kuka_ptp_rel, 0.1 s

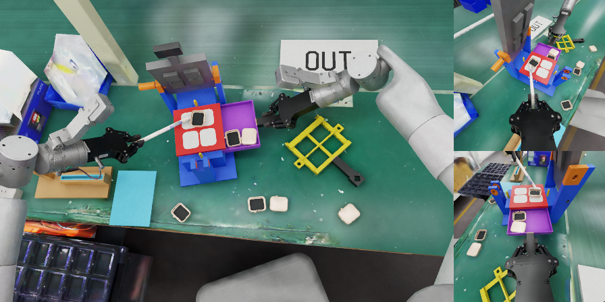R joints 43 47 -49 -62 30 1 69, 496 -191 81, 16 81 -57, 98 -19 0, 20. L joints -52 44 49 -81 -24 35 -60, 518 128 158, 24 -67 -71, -94 -34 0, 10. Camera 142 -60 857, 37 0 -93, -31 -94 -12

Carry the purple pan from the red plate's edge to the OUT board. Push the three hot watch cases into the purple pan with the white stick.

R: GRIP(5.1)
L: PTP_REL {A1 0.07, A2 -0.35, A3 0.04, A4 -0.33, A5 0.00, A6 0.41, A7 0.37}
L: GRIP(0.0)
